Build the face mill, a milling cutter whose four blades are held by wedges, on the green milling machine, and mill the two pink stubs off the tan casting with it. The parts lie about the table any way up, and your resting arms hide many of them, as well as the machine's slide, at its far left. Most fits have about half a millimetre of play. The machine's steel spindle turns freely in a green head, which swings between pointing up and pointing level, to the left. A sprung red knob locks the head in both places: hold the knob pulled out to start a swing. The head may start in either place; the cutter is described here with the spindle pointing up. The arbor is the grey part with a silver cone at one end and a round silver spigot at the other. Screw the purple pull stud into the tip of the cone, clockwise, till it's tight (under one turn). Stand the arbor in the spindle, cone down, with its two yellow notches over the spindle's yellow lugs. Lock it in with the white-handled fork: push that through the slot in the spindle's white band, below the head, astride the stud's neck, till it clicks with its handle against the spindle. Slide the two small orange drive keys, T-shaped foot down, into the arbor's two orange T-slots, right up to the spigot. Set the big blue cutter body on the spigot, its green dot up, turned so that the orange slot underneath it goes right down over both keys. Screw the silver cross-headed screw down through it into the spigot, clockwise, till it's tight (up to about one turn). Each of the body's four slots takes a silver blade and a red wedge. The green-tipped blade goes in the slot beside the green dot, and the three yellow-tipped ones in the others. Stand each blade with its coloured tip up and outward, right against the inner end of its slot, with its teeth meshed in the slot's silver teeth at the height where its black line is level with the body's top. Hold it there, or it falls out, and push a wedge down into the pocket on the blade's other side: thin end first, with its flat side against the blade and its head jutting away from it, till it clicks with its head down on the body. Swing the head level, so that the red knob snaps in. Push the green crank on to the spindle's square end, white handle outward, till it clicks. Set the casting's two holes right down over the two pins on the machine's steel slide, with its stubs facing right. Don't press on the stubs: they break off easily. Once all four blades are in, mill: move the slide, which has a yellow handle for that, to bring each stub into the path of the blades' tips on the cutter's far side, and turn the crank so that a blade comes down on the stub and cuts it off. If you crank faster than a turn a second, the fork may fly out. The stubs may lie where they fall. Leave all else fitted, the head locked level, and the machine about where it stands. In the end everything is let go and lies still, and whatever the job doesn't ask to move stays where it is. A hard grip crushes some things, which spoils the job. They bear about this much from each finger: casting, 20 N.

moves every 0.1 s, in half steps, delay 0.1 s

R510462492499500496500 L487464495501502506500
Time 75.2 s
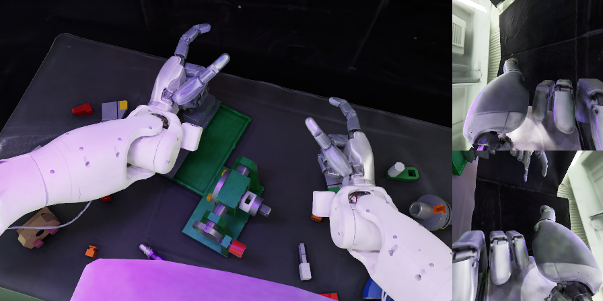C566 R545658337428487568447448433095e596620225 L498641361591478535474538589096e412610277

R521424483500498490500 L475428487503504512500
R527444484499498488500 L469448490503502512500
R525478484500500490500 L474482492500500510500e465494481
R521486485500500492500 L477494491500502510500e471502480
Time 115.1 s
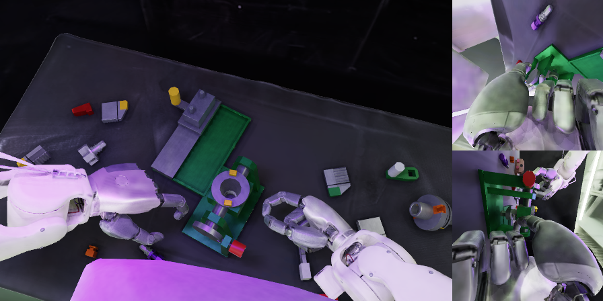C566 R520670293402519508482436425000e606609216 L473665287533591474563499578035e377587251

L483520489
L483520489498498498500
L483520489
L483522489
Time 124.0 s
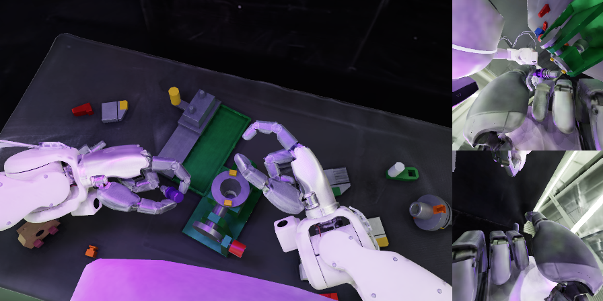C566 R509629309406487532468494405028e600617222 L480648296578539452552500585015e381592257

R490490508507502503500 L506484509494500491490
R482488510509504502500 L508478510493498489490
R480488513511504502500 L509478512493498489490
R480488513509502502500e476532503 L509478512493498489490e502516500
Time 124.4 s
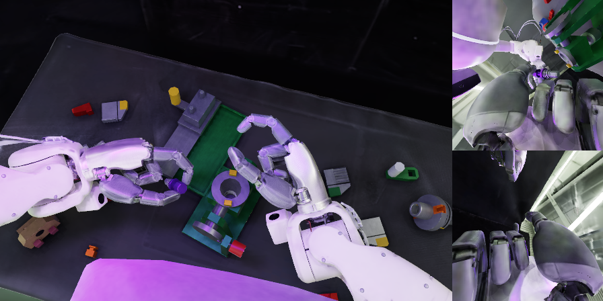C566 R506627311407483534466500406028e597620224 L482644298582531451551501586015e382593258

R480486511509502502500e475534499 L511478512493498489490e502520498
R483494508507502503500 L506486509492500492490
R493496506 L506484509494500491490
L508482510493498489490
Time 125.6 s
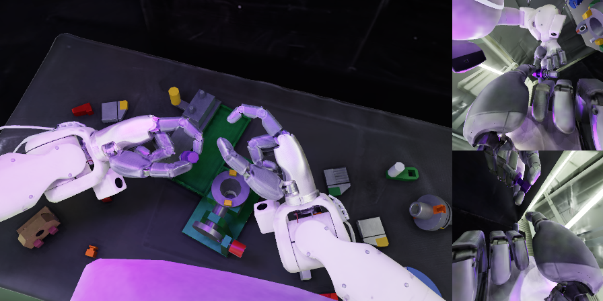C566 R503625313408480534465505407028e592627224 L487631306587504451549502587015e384603258

L509478512492498490490
L507484511494500491490
L508484510494500491490
L508480510493498489490
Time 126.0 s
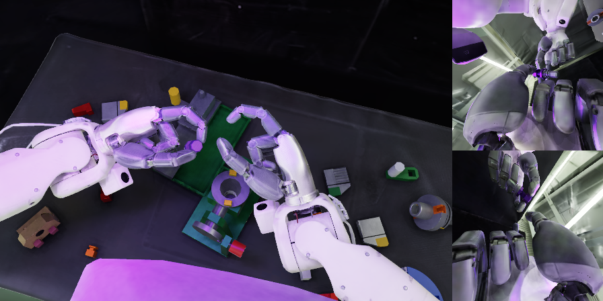C566 R503625313408480534465505407028e591628222 L489627308588495452548503588015e386605258

L509478512493498489490e507524494
Re494512491 L508482510494498491490e506526492
Re493514489 L508488508494498493490
L506486509494500493490
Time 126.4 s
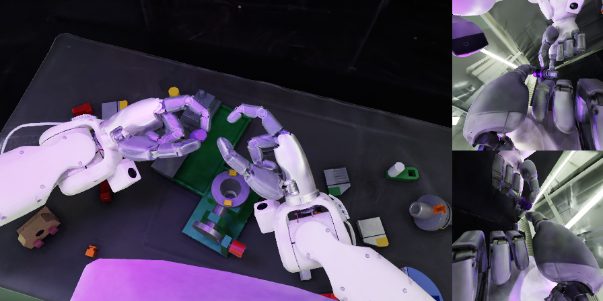C566 R503625313408480534465505407028e590630221 L491623311588487454547503588015e388609258

L506488507494500493490
L506488507497498495490e506522492
L506488507497498495490e506526490
L505492503495500495490
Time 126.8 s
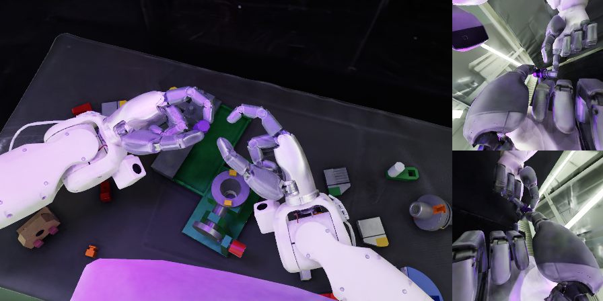C566 R503625313408480534465505407028e590630221 L492620313587481455546504589015e389612258

L503492505497500495490
L503492505497500495490
L503492503
L503492503497500497490e508524488
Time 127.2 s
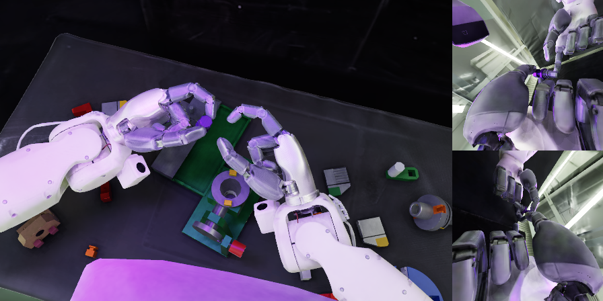C566 R503625313408480534465505407028e590631221 L493618313587477456546504589015e390614257

Re496510493 L503494505e509530486
Re494510491 L503500503497498497490
L503494503
L502494502497500497490
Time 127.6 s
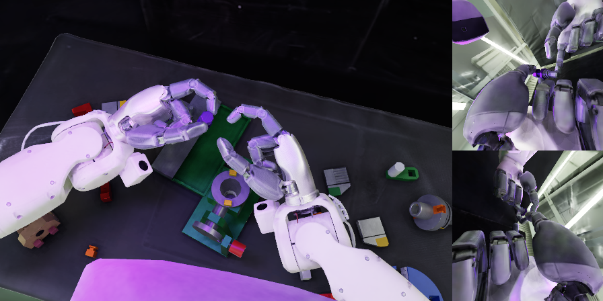C566 R503625313408480534465505407028e589632220 L494617314586475457546504589015e391618256

L503494503e508520490
L503494503498500498490e510524488
L502498502497500497490
L502496502
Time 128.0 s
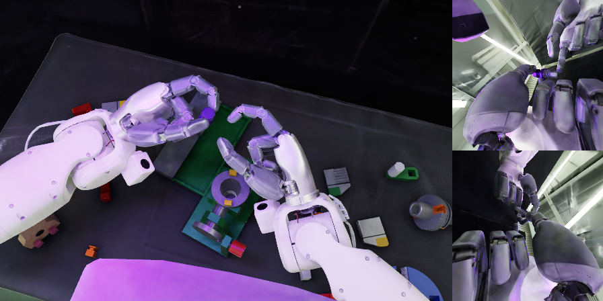C566 R503625313408480534465505407028e589632220 L494616315586472457546505589015e393621254

L503494503497500497490
L501494504e510520490
L501496504e511522487
hold
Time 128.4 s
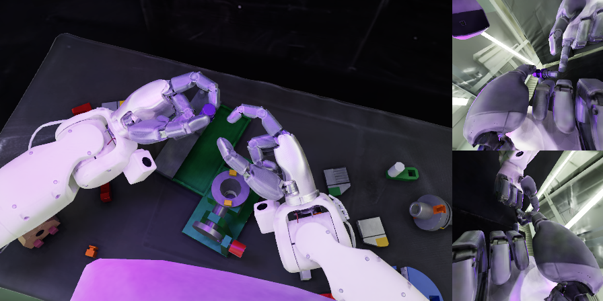C566 R503625313408480534465505407028e589632220 L494614316586470458546505589015e394623253

hold
hold
hold
R492498502500504500500
R487496505500508500500
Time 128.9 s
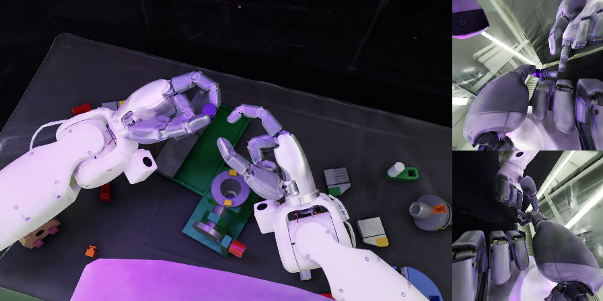C566 R502625314408480534464505407028e589632220 L495614316585470458546505589015e395624253

R485496505502508500500
R487496505502506500500
R489496507502506500500
R491496506502506500500
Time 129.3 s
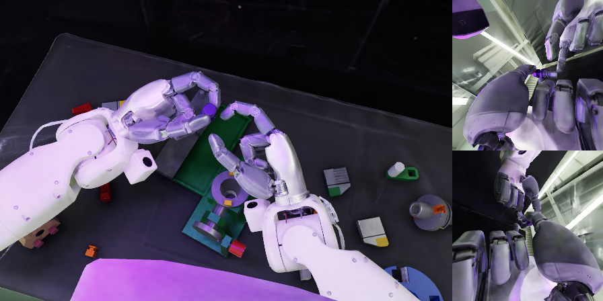C566 R500624315410480539459506409029e587633221 L495614316585470458546505589015e395624253

R491496504500506500500
R494498501e486516493
R494498501e486518491
R493500504
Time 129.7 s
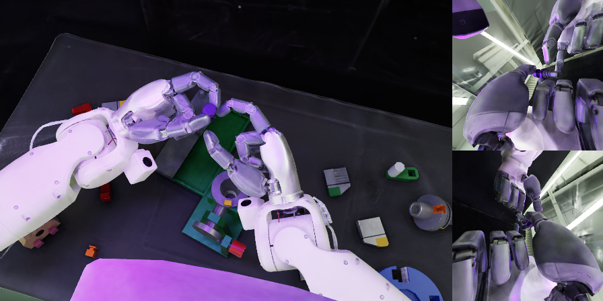C566 R498624315411480542456506410029e585635222 L495614316585470458546505589015e395624253

R493498504
R495498503
R495498503
R495498503e487512497
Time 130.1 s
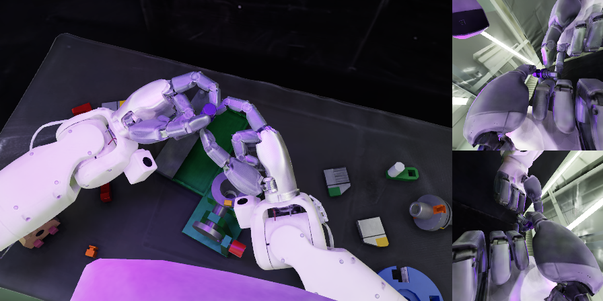C566 R497623316411480542456506410029e583636222 L495614316585470458546505589015e395624253

R495498503e487514495
R494500501
R494500501
R495500503
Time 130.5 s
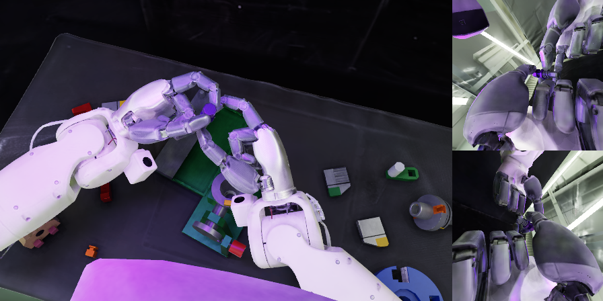C566 R495623317411480542456506410029e581638222 L495614316585470458546505589015e395624253

R495498503
R495498503
R497498503e488510494
R498498500500500500470e490510494
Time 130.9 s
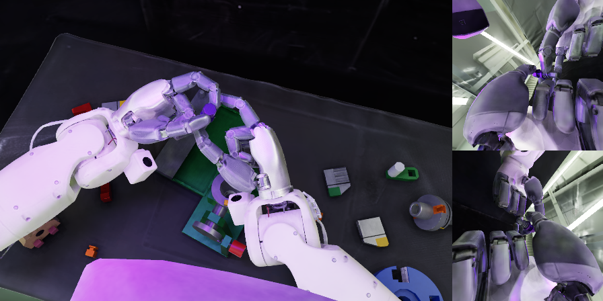C566 R494623317411480542456506410029e580638222 L495614316585470458546505589015e395624253

R500502498500500502470
R500500500500500502495
R500500500500500500495
R500500500500500500495
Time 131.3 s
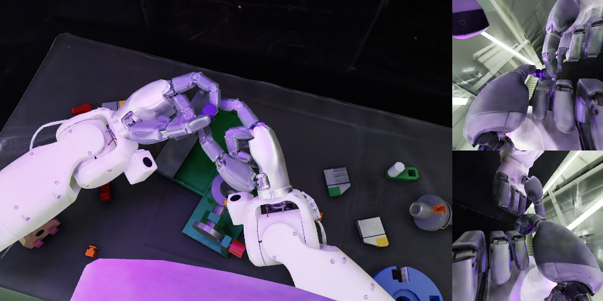C566 R494623317412480542456506410008e579639221 L495615316585470458546505589014e395624253

hold
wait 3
L500500500500498498522
L500500500500498498522
L500498500500500500515
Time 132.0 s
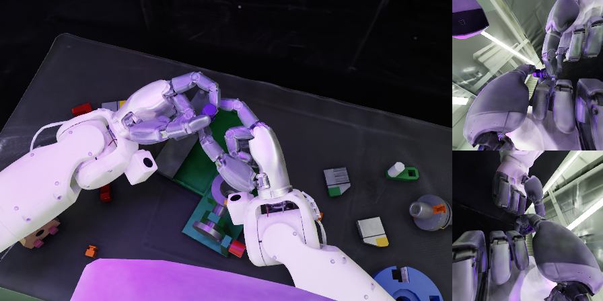C566 R494623317412479542456506410008e579639221 L495615316586470458545505589023e395624253

hold
hold
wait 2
R502496502499500494495 L491504504
R503492503499500488495 L479508509
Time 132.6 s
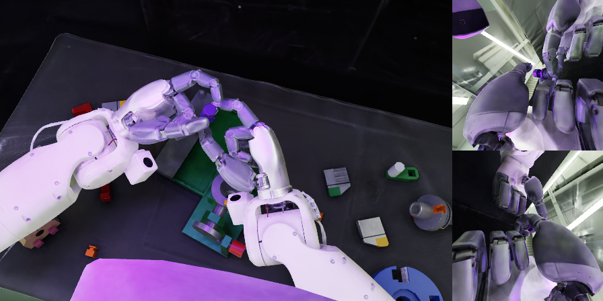C566 R494623317411480542456506410008e579639222 L494615316586470458545505589031e395624253

R503490503499500486495 L476508512
R503490503497502486495 L476508512e504512489
R505490503497502486495 L476508512e505516487
R505488505496500482495 L485514495504498507500
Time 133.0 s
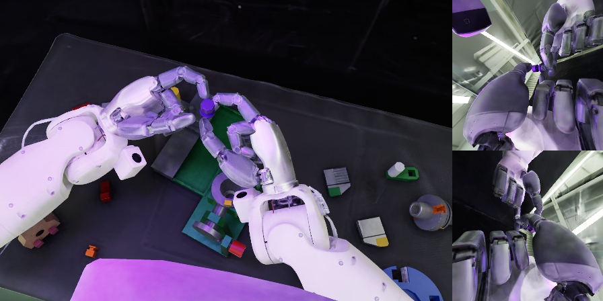C566 R495621318410490543456509411008e583635223 L489616319586470458545505589031e394625251

R505488505496500480495 L490514482510496516500
R507486505498500480495 L489516480510496518500
R505490505499500486495 L493512485507496513500e485498481
R505488505497502484495 L489514488508494517505e485498477
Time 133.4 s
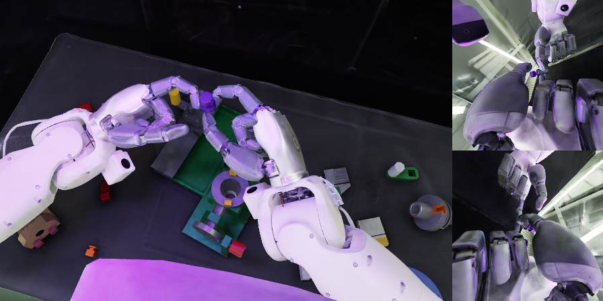C566 R496618319410503543458513410008e588629225 L487619316589481459542504590031e390622248

R505486505495500479495 L484518485511492520505
R506484507497500478495 L483518487511492520500
R506484507495502479495 L481518490511492520500
R505484505495502477495 L480518494511490522500
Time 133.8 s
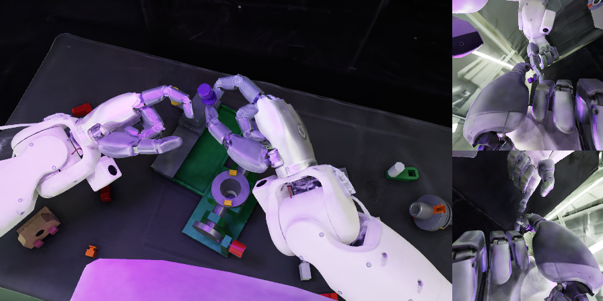C566 R496615320412518543459516410008e591624228 L484622313593497463537503593035e385619244

R507484505497500476495 L478520495509490523500
R505490503499500488495 L487512497505496511500
L485510499505494511500
L479512499508490519500
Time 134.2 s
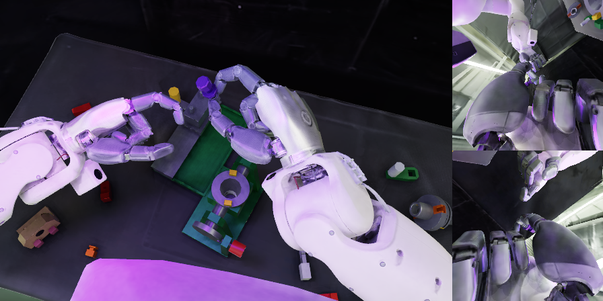C566 R497612321415529543461519410008e593619230 L480625312594510468532502595035e381613242

L477516499511490520500e480468484
L485510499507496513500e489486488
L487504505508494519500
L480500511513490530500
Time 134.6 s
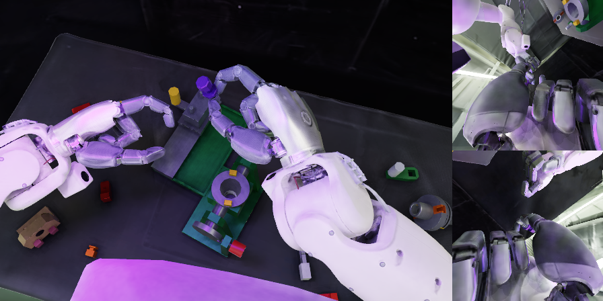C566 R497612321415529543461519410008e593619230 L476627312594525476525499597035e377607240

L485492514513494530500
L495484515512498526500
L499482515511498520500
L505480511509500514500
